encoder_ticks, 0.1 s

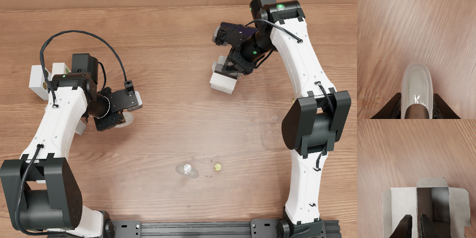R joints 8 133 126 -84 -32 -55, 440 -95 138, -4 50 -86, 88 -38 -27, 9. L joints 1 97 69 -59 17 72, 313 207 100, 8 -32 -94, -95 -32 3, 28. Camera 31 36 905, 32 1 -95, -1 -100 -1
2143,3561,3487,1097,1681,1423,9,2061,3146,2831,1382,2246,2865,28

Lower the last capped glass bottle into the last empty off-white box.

2165,3427,3336,1163,1708,1448,14,2073,3094,2856,1371,2237,2766,23
